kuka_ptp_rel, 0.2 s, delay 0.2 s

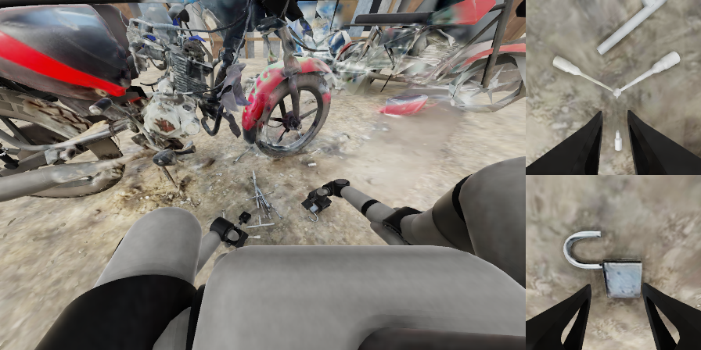R joints -19 23 -24 -62 -66 -20 -65, 509 -233 34, -2 0 -100, 87 50 -2, 58. L joints 22 42 -19 -124 16 65 -1, 332 171 38, 22 -13 -97, -49 -87 1, 27. Torso joints 31. Base. Camera 63 60 747, 70 0 -72, 0 -100 0

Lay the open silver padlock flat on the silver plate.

R: GRIP(59.0)
L: PTP_REL {A1 0.12, A2 -0.02, A3 0.04, A4 -0.11, A5 0.00, A6 0.00, A7 0.00}
L: GRIP(27.2)
